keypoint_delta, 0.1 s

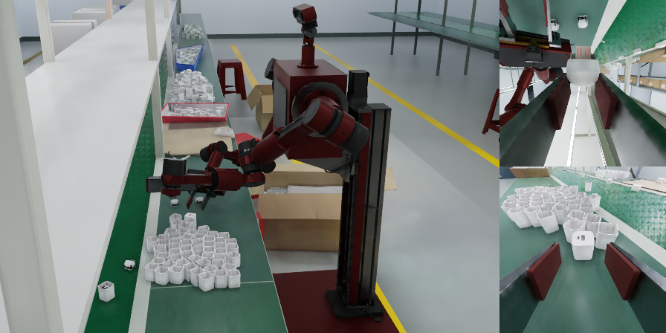R -192 810 1819, -28 46 -84, -95 0 32, 48. L -262 693 1767, -12 25 96, -99 -1 -12, 26. Base. Camera 868, 0 34 94, 100 0 0

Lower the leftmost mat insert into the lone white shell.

R498511491495500501504501498 L500500500526500503474500497 B500500500
